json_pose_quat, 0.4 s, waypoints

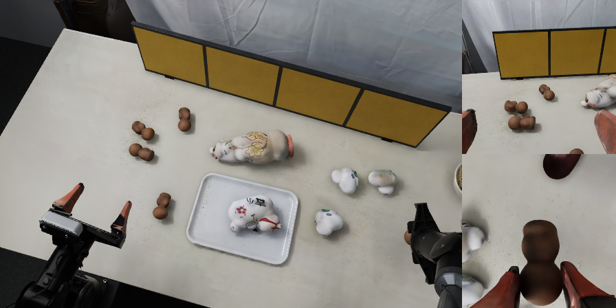R 306 -394 105, 39 -4 -92, -87 -35 -35, 37. L 184 282 201, 99 -8 -13, -9 -99 -5, 100. Camera -8 -48 985, 42 11 -90, 26 -97 0
{"right": {"position": [0.306, -0.394, 0.105], "rotation": [0.098, -0.803, 0.561, -0.174], "gripper": 0.037}, "left": {"position": [0.184, 0.282, 0.201], "rotation": [0.009, 0.749, -0.051, 0.661], "gripper": 0.100}}

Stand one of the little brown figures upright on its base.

{"right": {"position": [0.279, -0.387, 0.114], "rotation": [0.189, -0.651, 0.734, -0.036], "gripper": 0.032}}
